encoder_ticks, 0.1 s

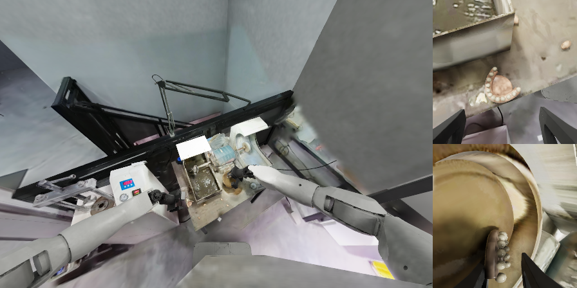R joints -40 -34 82 69 49 19 15, 566 -46 72, 26 59 -77, 30 71 64, 28. L joints 14 60 -61 -87 13 1 37, 377 269 65, 7 -57 -82, -99 -12 0, 68. Torso joints -108. Base. Camera 159 59 935, 63 -1 -78, 0 -100 1
1596,1659,2977,2839,2604,2270,2216,28,2206,2727,1355,1056,2197,2062,2470,68,-108,0,0,2048

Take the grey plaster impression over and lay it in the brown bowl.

1596,1659,2978,2839,2604,2270,2227,29,2206,2727,1355,1056,2197,2062,2470,68,-108,0,0,2048
